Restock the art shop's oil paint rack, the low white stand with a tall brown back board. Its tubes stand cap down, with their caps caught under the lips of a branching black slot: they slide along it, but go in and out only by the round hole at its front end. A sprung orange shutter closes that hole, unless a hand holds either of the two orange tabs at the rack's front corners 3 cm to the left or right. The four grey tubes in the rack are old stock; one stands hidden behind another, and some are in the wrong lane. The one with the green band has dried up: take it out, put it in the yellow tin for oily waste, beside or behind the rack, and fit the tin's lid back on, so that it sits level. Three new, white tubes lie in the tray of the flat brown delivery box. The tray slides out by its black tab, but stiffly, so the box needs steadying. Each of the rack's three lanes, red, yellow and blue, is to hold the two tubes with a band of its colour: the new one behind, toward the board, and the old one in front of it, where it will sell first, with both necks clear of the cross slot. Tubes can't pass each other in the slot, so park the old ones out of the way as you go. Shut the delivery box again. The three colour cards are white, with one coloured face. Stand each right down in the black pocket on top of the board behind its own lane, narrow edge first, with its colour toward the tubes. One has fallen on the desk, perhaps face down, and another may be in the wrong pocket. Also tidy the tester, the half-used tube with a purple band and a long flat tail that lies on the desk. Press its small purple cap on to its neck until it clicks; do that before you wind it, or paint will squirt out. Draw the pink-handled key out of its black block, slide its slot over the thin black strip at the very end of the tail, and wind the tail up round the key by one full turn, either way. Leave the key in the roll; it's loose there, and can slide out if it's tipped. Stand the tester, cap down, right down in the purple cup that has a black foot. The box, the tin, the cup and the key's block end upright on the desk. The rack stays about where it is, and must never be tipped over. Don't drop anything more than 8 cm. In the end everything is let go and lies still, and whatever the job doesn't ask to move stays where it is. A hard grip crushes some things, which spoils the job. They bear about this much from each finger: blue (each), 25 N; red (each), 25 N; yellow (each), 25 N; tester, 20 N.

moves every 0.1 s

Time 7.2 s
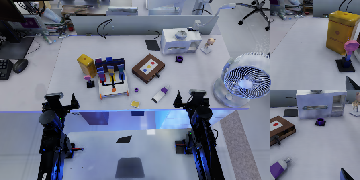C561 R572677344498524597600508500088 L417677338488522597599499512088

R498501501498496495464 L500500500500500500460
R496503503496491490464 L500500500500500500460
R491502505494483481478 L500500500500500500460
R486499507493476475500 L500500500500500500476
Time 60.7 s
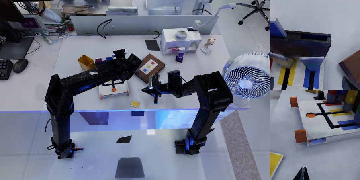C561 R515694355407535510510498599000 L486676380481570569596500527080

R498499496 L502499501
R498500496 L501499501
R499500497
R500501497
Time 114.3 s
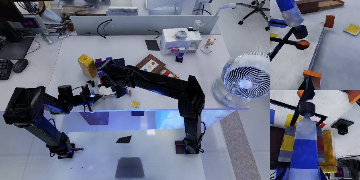C561 R472675362463577553417498444034 L461698347585535540542501409000

R501509501 L512502500
R501503501 L505503499
R501498501 L501503497
R501498501 L501503497
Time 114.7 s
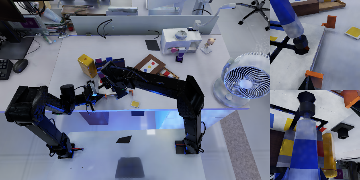C561 R472677362464577553417499444034 L463698348584534541543501410000

R501498501 L501503496
R502498501 L501503496
R501498500 L501503496
L501502497
L501501498
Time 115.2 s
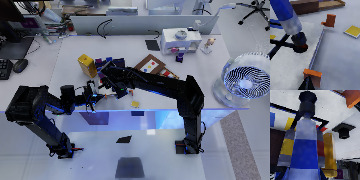C561 R472677362464577553417501444034 L463699347584535541543500410000

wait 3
R501503500
R501506500
R500509500501501501490
R499509501502501502490
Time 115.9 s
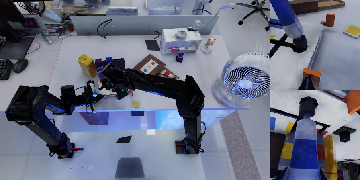C561 R472679362465577554417501444034 L463699347585535540543500410000

R500506499506500505490
R501502497509500507490
R502501495511500507490
R502502494511500507490
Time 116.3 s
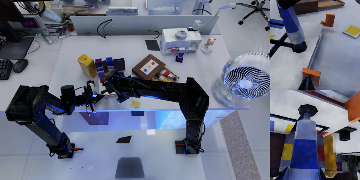C561 R474682360459568561417501444034 L463699347585535540543500410000

R501500497507500505490
R500499499506501504490
R501500498506501504490
R501500498506500504490
